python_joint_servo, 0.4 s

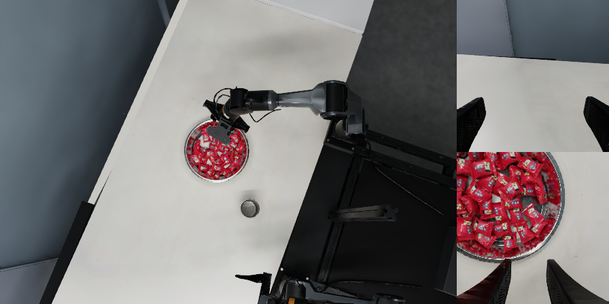R joints 18 112 -91 4 60 -66, 416 -139 159, 23 10 -97, 96 -16 21, 35. L joints 17 24 -44 -1 46 2, 188 336 338, 92 13 -36, 13 -99 -2, 100. Camera 282 164 1463, 6 -16 -98, -93 -35 0
right.servo_j([0.319, 1.949, -1.586, 0.078, 1.041, -1.157])
right.gripper.move(0.035)
left.servo_j([0.296, 0.411, -0.767, -0.026, 0.797, 0.040])
left.gripper.move(0.100)

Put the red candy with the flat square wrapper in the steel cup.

right.servo_j([0.393, 2.176, -1.782, 0.042, 1.149, -1.306])
right.gripper.move(0.029)
left.servo_j([0.289, 0.425, -0.776, -0.025, 0.799, 0.034])
